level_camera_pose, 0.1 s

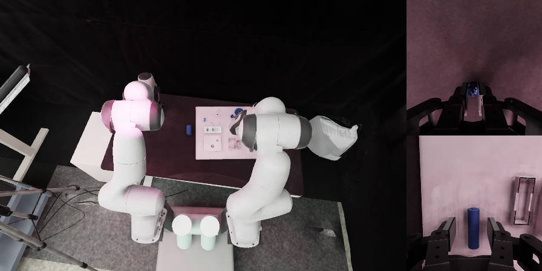R 298 1176 601, 0 100 -2, -100 0 -6, 36. L -293 1180 800, 0 100 -1, 100 0 5, 11. Camera 1209, 2 88 47, 100 -2 0
R574794400500600498400500494036 L427795450500600499600500505011

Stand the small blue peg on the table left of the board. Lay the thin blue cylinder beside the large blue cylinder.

R574795401500600500400500493036 L427795450500600499600500505036
